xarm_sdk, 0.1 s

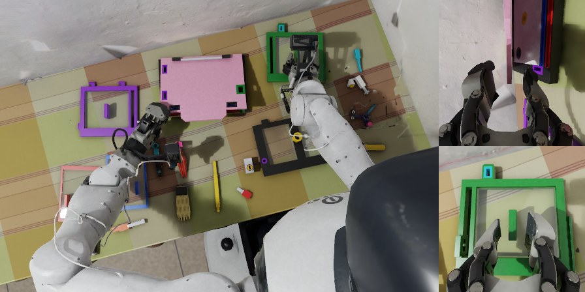R 502 -127 34, 75 -16 -64, -23 -97 -3, 34. L 429 283 85, 66 -70 -29, -34 7 -94, 37. Camera 209 171 1185, 8 -1 -100, -25 -97 -1
right.set_servo_cartesian([501.7, -127.1, 34.1, -177.2, -50.3, -15.8])
right.set_gripper_position(244)
left.set_servo_cartesian([428.6, 282.9, 84.7, -107.0, -10.9, -133.4])
left.set_gripper_position(259)

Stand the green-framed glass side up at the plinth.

right.set_servo_cartesian([502.8, -127.0, 30.0, -177.0, -50.3, -15.9])
right.set_gripper_position(207)
left.set_servo_cartesian([431.6, 278.7, 83.7, -106.9, -10.9, -133.3])
left.set_gripper_position(243)
